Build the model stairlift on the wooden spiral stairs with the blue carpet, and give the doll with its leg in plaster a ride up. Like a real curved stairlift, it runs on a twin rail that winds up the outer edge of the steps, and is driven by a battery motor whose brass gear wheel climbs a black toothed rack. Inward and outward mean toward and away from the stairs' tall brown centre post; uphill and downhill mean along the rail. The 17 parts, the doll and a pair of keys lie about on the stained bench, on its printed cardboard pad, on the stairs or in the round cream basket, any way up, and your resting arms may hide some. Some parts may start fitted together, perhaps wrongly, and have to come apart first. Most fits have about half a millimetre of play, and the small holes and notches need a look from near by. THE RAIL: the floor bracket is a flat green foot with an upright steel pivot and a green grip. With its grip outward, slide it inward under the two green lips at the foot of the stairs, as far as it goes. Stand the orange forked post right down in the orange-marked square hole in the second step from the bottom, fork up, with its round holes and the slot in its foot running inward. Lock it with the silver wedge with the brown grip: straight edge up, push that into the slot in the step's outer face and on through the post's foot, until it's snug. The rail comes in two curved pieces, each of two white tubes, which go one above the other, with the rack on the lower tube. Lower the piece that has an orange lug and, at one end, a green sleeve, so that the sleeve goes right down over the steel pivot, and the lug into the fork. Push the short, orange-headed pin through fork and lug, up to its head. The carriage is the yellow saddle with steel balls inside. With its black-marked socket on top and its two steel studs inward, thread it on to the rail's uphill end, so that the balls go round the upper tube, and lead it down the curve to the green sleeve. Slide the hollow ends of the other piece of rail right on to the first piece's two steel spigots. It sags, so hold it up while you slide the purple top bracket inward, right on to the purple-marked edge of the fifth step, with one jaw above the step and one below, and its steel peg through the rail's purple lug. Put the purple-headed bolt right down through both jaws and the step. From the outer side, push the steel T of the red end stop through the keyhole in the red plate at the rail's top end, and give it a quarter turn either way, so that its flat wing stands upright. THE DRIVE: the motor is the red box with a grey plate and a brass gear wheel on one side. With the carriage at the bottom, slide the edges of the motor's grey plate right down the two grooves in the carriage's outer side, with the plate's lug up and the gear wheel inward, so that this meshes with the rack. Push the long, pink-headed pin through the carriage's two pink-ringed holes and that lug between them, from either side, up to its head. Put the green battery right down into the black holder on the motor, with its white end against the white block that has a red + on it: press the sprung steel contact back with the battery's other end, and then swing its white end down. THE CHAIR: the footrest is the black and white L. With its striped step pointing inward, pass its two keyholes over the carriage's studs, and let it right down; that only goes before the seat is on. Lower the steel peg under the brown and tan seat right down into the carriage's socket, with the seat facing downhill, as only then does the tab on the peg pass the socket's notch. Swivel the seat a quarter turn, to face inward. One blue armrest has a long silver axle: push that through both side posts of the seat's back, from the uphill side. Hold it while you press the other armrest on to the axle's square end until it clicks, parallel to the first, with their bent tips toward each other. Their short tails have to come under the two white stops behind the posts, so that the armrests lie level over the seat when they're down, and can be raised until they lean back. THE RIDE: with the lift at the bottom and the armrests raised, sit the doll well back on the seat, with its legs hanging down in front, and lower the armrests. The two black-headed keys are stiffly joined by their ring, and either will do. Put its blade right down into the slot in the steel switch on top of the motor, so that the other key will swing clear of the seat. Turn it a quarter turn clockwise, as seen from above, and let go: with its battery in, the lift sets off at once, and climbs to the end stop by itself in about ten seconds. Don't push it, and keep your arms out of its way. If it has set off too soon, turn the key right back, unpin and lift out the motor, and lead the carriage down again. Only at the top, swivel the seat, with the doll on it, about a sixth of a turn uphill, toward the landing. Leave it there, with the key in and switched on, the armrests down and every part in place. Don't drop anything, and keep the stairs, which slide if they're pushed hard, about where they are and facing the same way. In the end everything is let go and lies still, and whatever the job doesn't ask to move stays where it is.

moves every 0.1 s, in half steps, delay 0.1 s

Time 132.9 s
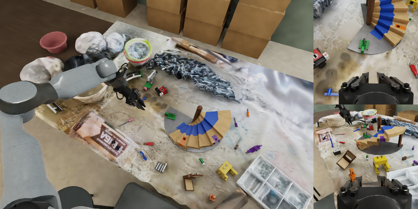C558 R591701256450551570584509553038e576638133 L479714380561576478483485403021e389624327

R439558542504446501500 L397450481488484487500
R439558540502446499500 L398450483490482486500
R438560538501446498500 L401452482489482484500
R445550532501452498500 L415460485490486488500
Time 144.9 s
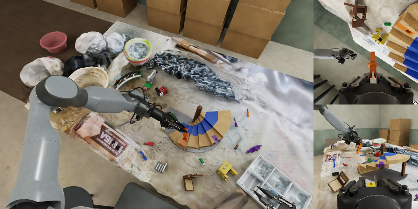C558 R595695276436524573576504565023e599631157 L536692338584525453533544583015e418618336

R499504498 L510540512568524504490
L510536514561522503490
L509532510553520504490
L506534507538514502490e512494499
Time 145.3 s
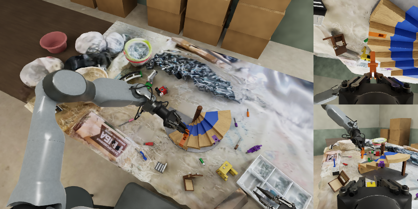C558 R595695276436524573576504565023e599631157 L538700339576548456547506588015e426612336

L502536501523510502490e499516502
L502538499508504500490
L502532501
L501520502
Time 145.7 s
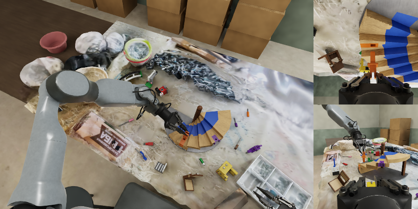C558 R595695276436524573576504565023e599631157 L538707338574553458551498586015e427613336

L500508500e492512502
L502500499e492508500
hold
hold
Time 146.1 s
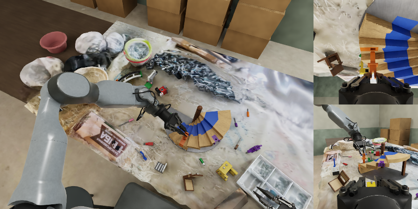C558 R595695276436524573576504565023e599631157 L538708339574553458551497586015e427615336

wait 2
L500504500
L499508502
L499508504498500501490
L500506506e484524502
L501504504e484520502
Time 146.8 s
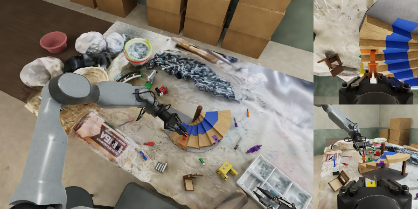C558 R595695276436524573576504565023e599631157 L538710339573553457551498586015e427616336

L501500504
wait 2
L501502502
L501506502
L501508502
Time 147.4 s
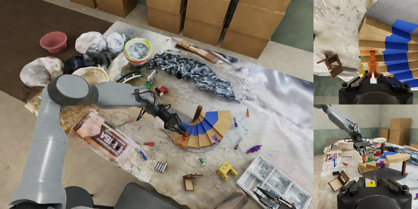C558 R595695276436524573576504565023e599631157 L538710339574553458551498586015e425619337

L500508500e488518501
L500508500e485520500
L501506502
hold
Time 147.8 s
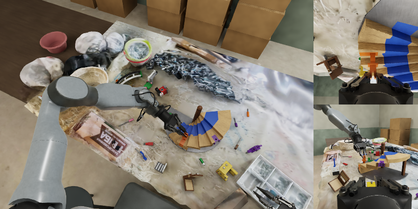C558 R595695276436524573576504565023e599631157 L538712339574553458551498586015e424622337

hold
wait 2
L500510500
L500518500
L500524500
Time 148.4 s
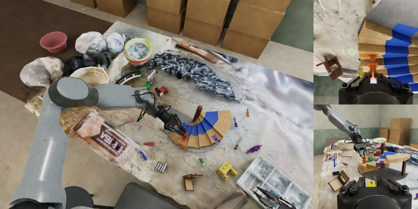C558 R595695276436524573576504565023e599631157 L538714339574553457551498586015e424624337

L500526500
L500526500e494532500
L500524500e492532500
L501512502
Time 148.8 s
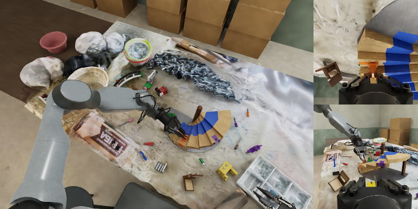C558 R595695276436524573576504565023e599631157 L538718339573553457551498586015e425627337

L500504500
L500504500
L500504500
L500504500
L500506500
L500506500
L500504500
L500504500
L500504500
L500506500
L500504500
L500504500
R500500500500500500507 L500504500500498500514
R500500500500500500507 L500502500500500500513
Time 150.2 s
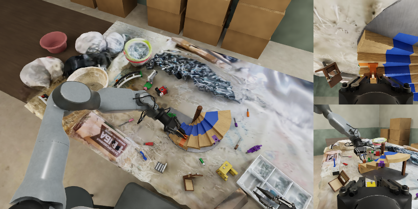C558 R595695276436524573576504565025e599631157 L538719339574552457551498586016e424629337

R500500500500500500505 L500502500500500500511
hold
R502504508500496494500 L484490509
R502508516500490485500 L468480519
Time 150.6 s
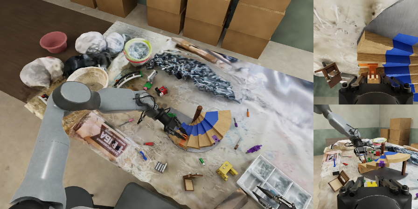C558 R595696276436525572575503566030e600631158 L537719339574552457551498586026e422628337

R504514536500482471500 L443466533500496500500
R504516551501474460500 L427458537499494498500e424486490
R503516563503468453500 L401460538497488497500e395488480
R506518567503466451500 L388460536496482493500
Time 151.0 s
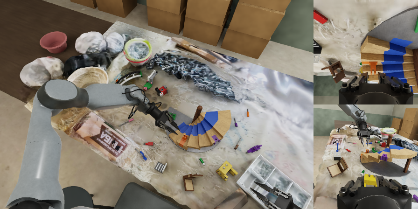C558 R596701281433540563564489576030e603629165 L525712346576552460548498588026e412626335

R507518569503466451500 L380462532496480493500
R505518569503464451500 L379462528496480493500
R505518569502464449500 L379462528496480493500
R505516569500464450500 L377462529496478493500
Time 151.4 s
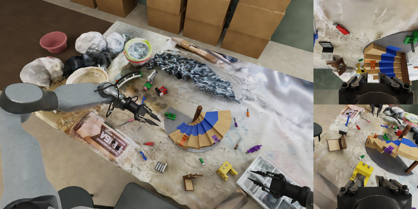C558 R599708295440566545533469589030e609625183 L497704355584546472533499594026e385623325

R503514570501462452500 L380462530498476492500e393508424
R503516570501460452500 L380464530498476492500e400512418
R503518568501460452500 L397464525498478492500
R503518568501460452500 L413468523500482494500
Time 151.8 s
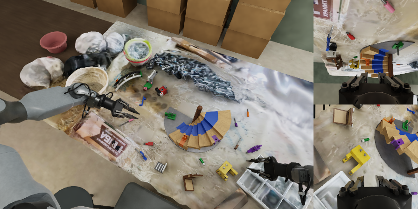C558 R601712305455583532501465594030e611621198 L476698361589542484518499598026e368624312

R503518568501460454500 L441478512501488496500
R503516568500460454500 L461486509499492496500
R504518567500460454500 L484492501
R503520568500458454500e484494583 L494496502
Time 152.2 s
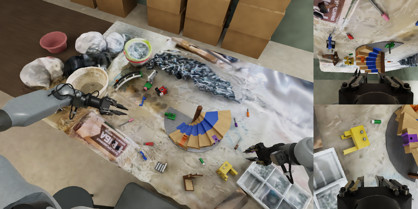C558 R605717319482596521460473587030e610617217 L464694364592539491510499599026e360625304

R501522564498458455500
R497522563498458457500
R497520555500464463500
R497520542498470469500
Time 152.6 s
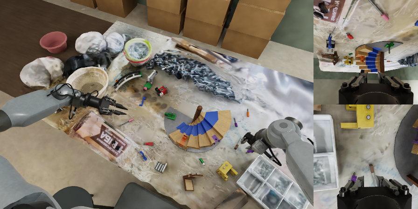C558 R607720330505598519434489574030e607616229 L464694364592539491510499599026e360625304

R497516528498478480500
R496510522499484488500
R498506509498494494500
R497502503
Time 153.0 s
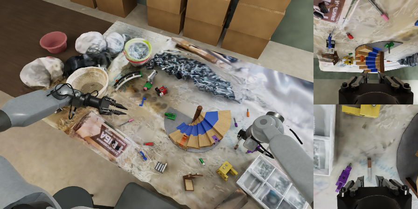C558 R607723335516597520424499564030e604616236 L464694364592539491510499599026e360625304

hold
hold
hold
R500518500
R501534502498498501500
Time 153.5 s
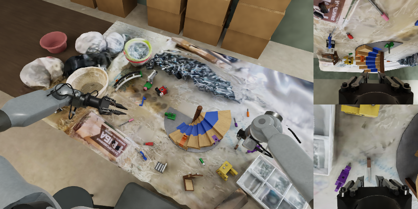C558 R607723336516597520423500564030e604616238 L464694364592539491510499599026e360625304

R502548501
R504550505
R505544505
R505536505e490506524
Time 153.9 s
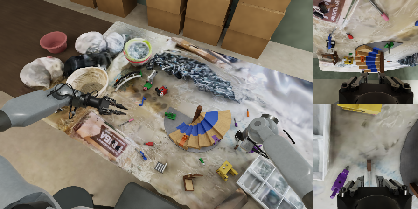C558 R608733337516597519423500564030e603619241 L464694364592539491510499599026e360625304

R503518503e492498517
R502504501
R501496504
hold
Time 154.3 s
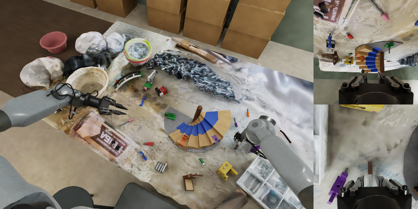C558 R609735337516597518423500564030e602620243 L464694364592539491510499599026e360625304

hold
hold
R498498501499500498470
R498500501499500498470
R498500501500500500480
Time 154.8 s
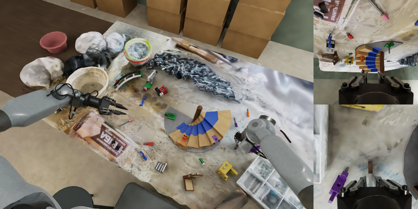C558 R609735337516597518423501564012e602620243 L464694364592539491510499599026e360625304

hold
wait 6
R500482500 L510498497491494496500
R500464500 L517496495481490493500
R499442502 L532498487465482487500
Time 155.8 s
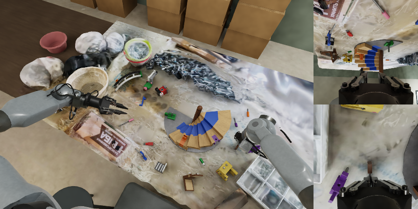C558 R609733337516597518423501564004e602619242 L465693364593537492507503600026e360625304

R495434505503500503496 L543498484451474483500
R484434509511496509496 L551498475441472481500
R477440507517494516496 L551496475436472481500
R465436500524492525496e524478425 L553494475436472481500
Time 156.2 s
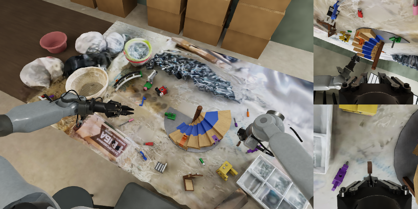C558 R606722337511597522422495562004e604614236 L474690363597522500491538592026e360627303

R458426499529492529496e526482409 L555494474436472481500
R457422495532492531496 L554492472434472481500
R455424496534492532496 L554490470433474484500
R449426498534492532496 L554486470431476484500
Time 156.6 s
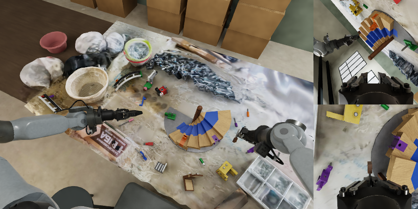C558 R597709338489590542422466553004e609613221 L483689362598512515481577561026e359628302

R447430496532492533496 L554480470431476484500
R441434498532490533496e507514436 L551478469429478485500
R439442498532492531496e503514445 L551476467427482485500
R437448499532492531496 L550472469428484487500
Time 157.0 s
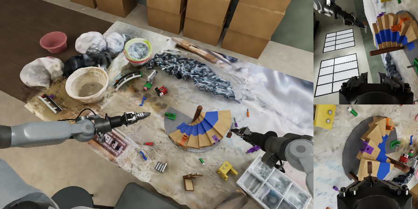C558 R585695338466572560431438536004e611617206 L492687359595513528484598509026e358628301

R431452499534490532496 L546466470428484489500
R431458497532490531496 L541464470428488487500
R428460495532490531496 L541462468428490487500
R425456498532490531496 L536464471426492488500
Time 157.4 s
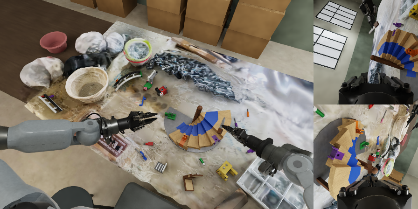C558 R569683339445542572448415510004e612622200 L500684353593523530496585448026e358627301

R424462495532488531496 L535460469427494485500
R421460493532486531496 L528460475427496483500
R419464494530486531496 L526464474427498483500
R419462494531488529496 L522464481429498483500
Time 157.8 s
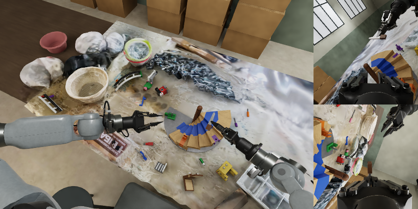C558 R554674339433510574468406485004e612627202 L506679346595527519506543410026e359626302

R417462494531488529496 L520466482427498483500
R416460490531486529496 L518466482427498483500
R417460492531486529496 L515468481428498481500
R427466493525488524496 L515470481428498479500
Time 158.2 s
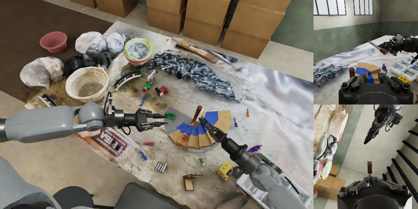C558 R540664338429479567489409460004e611633212 L510672340598521507509488401026e360625304

R434472496522488521496 L514476482428498479500
R456480498516492514496 L513476480427498477500
R466490499509494510496 L513476480427498477500
R484494501505498505496 L511482480436498481500
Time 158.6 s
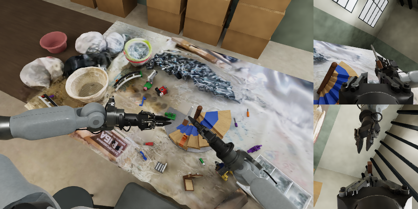C558 R530660337428464559502414449004e609638220 L514666333600505501504437423026e362626306

R492496500 L510484483447498482500
L507490488463500488500
L507496490477500492500
L503498495489500497500
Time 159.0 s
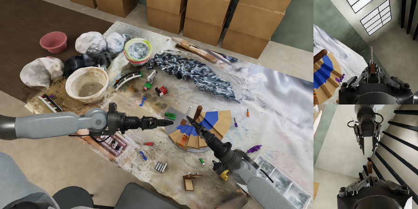C558 R530660337428463559502414449004e609639222 L515663331600496502498418443026e363627307

L501500496
hold
hold
hold
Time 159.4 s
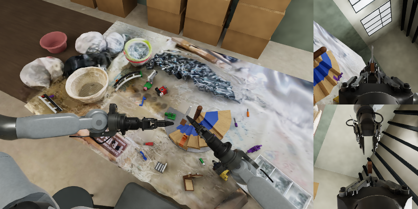C558 R529660337428462559502414448004e609639222 L515663330600496502497416446026e364627308

L515498502
L528498504
L538500504
L540502508
L534502503
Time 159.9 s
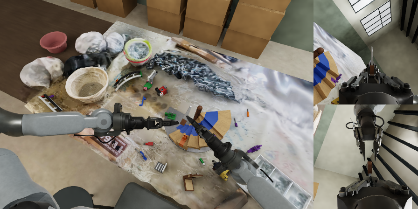C558 R529660337428462559502414448004e609639222 L521663330600496502497416446026e367627312

L526502503
L513502503
L505502503
L501502504
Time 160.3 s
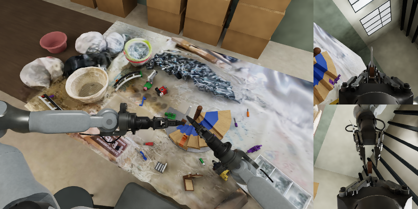C558 R529660337428462559502414448004e609639222 L525662330600496501497416446026e371627315

L501502504
hold
L501500502501502502474
L500500500501502502474
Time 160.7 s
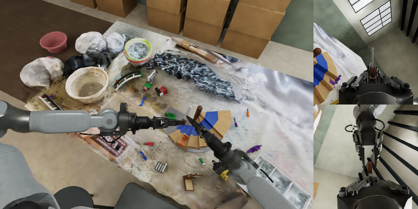C558 R529660337428462559502414448004e609639222 L525663331600496501497416446022e371627315

L501498502502500499484
L501498502502500499491
L500498500500500500491
L500498500500500500491
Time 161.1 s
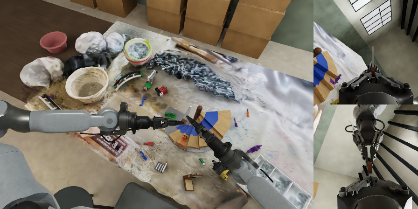C558 R529660337428462559502414448004e609639222 L526663331600496501497416445009e371627316

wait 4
R500502500500500500514
R500502500500500500513
R500502500498500501511
hold
hold
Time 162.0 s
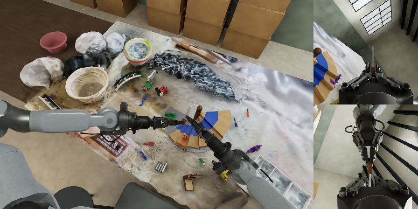C558 R529660337428462559503414449016e609639221 L526663331600496501497416445009e371627316

R503500503
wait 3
R516508489
R529516477
R552530462499502496500
R565538450496502495500
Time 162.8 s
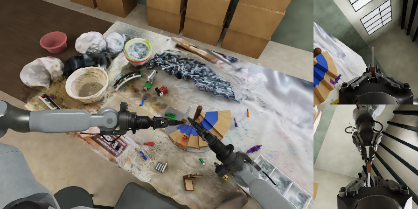C558 R532661334428463558503414449017e610639218 L526663331600496501497416445009e371627315

R581546440492504488500
R587552432489506482500
R594548430488508480500 L501514498502498508491
R594546428488508479500 L500528494502496514491
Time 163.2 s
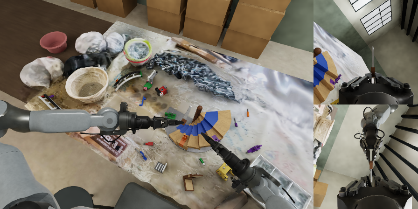C558 R547671321426473561494411454017e611636205 L526663331600497501498416445009e371627315

R593546426486510479500 L501554483506492527491
R596546427486510479500 L500576477507488540491
R593546426486510479500 L500580469508488543491
R594542428488512479500 L501584466509490545491
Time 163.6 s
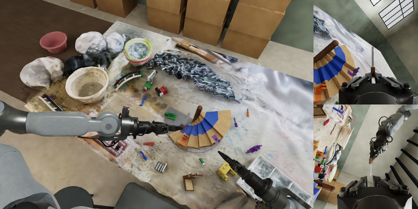C558 R563680306426491566479409464017e610631187 L525676329598520510522421442009e372625316

R593542426488512479500 L500586465511490547491
R593544424486512479500 L497586466511490547491
R591542426486512479500 L494584462509490547491
R589542427486512479500 L490584465510490549491
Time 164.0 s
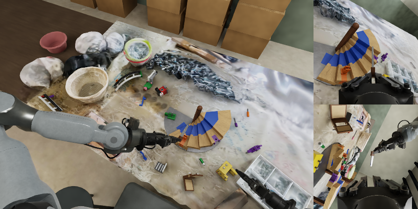C558 R582691289430511571462411477017e605629170 L523696323581554523555442441010e384622324

R578532438489510482500 L488584466512492549491
R566524448489508484500 L489584468513492546491
R546516464493506490500 L486588466511490547491
R533508478498506492500 L483590468512490549491
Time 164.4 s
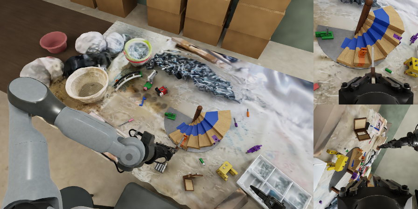C558 R595697278436524573452414486017e601629161 L520712317556576534576470442010e408620333

R516504489 L484578473512490542491
R507500496 L487570477510492537491
L494560493507494525491e596506500
L502552508504496515491e565502496
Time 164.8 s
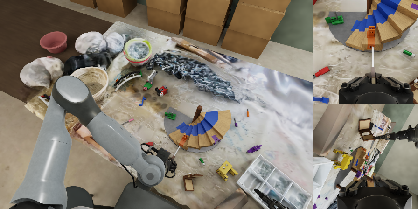C558 R597697276437525574450414487017e600629160 L517725313535584541583493445010e430622337

L506540521502496508491
L510532522
L504520513
L500510506
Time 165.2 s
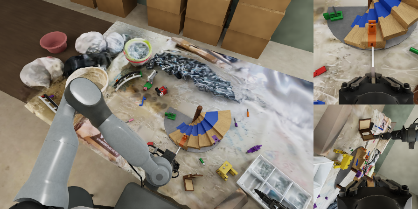C558 R597697276437526574450414487017e600629160 L519731316530585543584497446010e438623336

L498504501
L498504501
L498504501
L498504501
L498504501
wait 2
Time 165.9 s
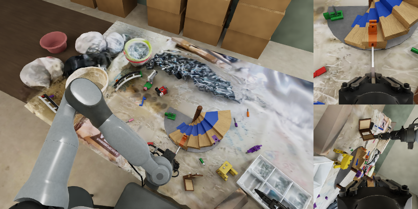C558 R597697276437526574450414487017e600629160 L518732316530585543584498446010e438624336

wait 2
L502506499496502501491
L501510498490502501491
L499510502488500501491
L501508504488498501491
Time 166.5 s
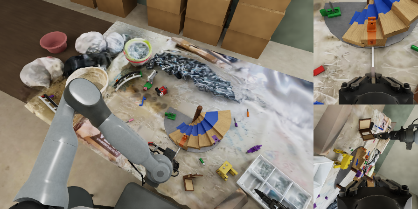C558 R597697276437526574450414487017e600629160 L518734316530587539583496445010e437624337

L502504501494498500491
hold
hold
hold
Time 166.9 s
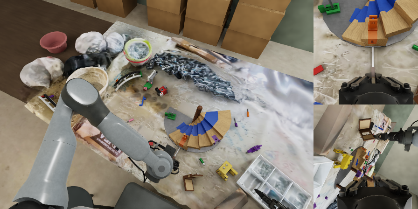C558 R597697276437526574450414487017e600629160 L519734316529589536584494446010e435625337

hold
L502498501
L503498503503500497491
L503500503505500496491
L498504501506500498491
L498504501506500498491
L500502500
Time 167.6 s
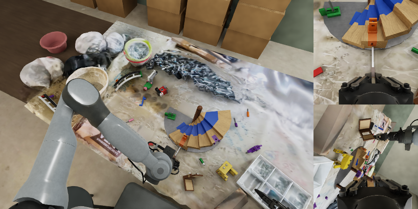C558 R597697276437526574450414487017e600629160 L520734317531587539584494446010e435625337

L498502501504500499491
L501502502505500496491
hold
L498502499
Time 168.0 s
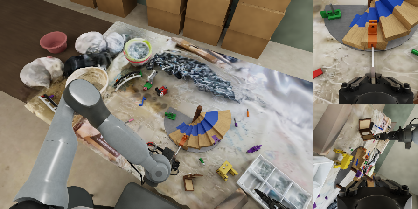C558 R597697276437526574450414487017e600629160 L520735318533585542584494446010e436626337

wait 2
L501500502
L501500504504500499491
L502498508506498498491
L502500506506500498491
